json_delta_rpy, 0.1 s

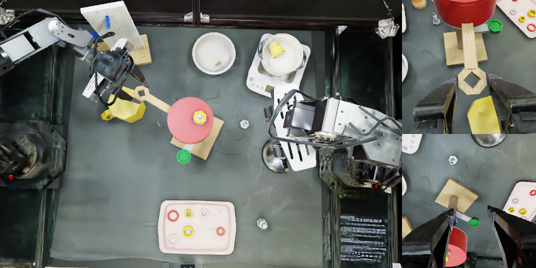R 61 -172 268, 1 6 -100, -97 -22 -2, 41. L 156 125 192, -40 -65 -64, -87 50 3, 36. Camera 3 -17 860, 9 -1 -100, 3 -100 1

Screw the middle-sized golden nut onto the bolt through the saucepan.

{"right": {"position": {"x": -0.6, "y": -1.2, "z": 0.3}, "grip": 0.62}, "left": {"position": {"x": 4.8, "y": 1.8, "z": 14.9}, "rotation": {"roll": 0.2, "pitch": -3.0, "yaw": -1.3}, "grip": 0.00}}
